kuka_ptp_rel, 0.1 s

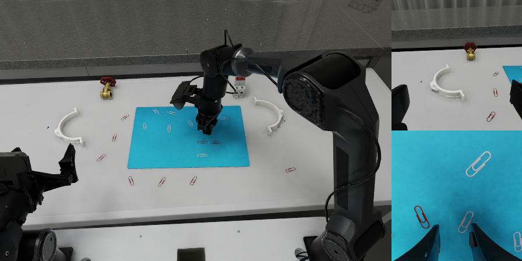R joints 32 119 -86 3 61 -37, 339 -59 33, -2 0 -100, 93 -36 -2, 26. L joints -1 0 0 -1 13 0, 181 295 150, 98 4 -19, 3 -100 -4, 100. Camera -148 -5 596, 64 -2 -76, -4 -100 0

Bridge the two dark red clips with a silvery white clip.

R: PTP_REL {A1 -0.16, A2 0.34, A3 0.00, A4 -0.07, A5 -0.19, A6 2.90}
R: GRIP(26.8)
